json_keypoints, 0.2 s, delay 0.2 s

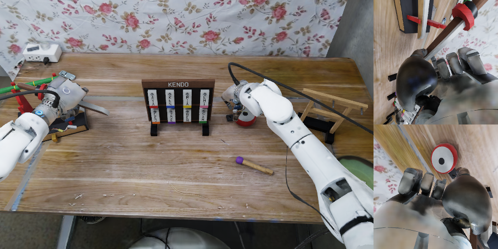R 661 -204 51, -1 0 -100, -99 -17 1, 42, tips 28 -133 248, 28 -187 247, 29 -143 144, 51 -138 138, 63 -148 117. L 617 316 165, 48 27 -83, 87 -25 42, 10, tips -39 159 225, -39 180 226, -14 157 133, 6 160 130, 24 168 117. Camera 32 -28 877, 57 0 -82, -1 -100 0
{"right": {"points": [662.1, -203.4, 170.9, 691.3, -198.3, 50.7, 630.7, -208.9, 51.2], "thumb": [27.9, -133.3, 247.6], "index": [27.8, -187.0, 247.0], "middle": [28.6, -142.8, 144.4], "ring": [50.8, -138.5, 137.7], "little": [63.4, -148.1, 117.0]}, "left": {"points": [559.2, 283.8, 264.8, 629.9, 312.4, 171.0, 603.7, 320.0, 158.4], "thumb": [-39.0, 158.9, 225.1], "index": [-39.0, 180.2, 226.0], "middle": [-14.1, 157.5, 133.1], "ring": [5.5, 159.9, 130.3], "little": [23.5, 168.2, 116.8]}}

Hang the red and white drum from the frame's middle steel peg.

{"right": {"points": [665.3, -201.8, 176.2, 695.2, -196.6, 56.2, 635.8, -207.0, 56.1], "little": [63.3, -148.3, 117.0]}, "left": {"points": [613.1, 314.9, 278.9, 661.5, 339.5, 171.5, 642.6, 339.0, 164.7], "thumb": [-39.5, 158.1, 225.6], "index": [-39.0, 180.0, 225.9]}}
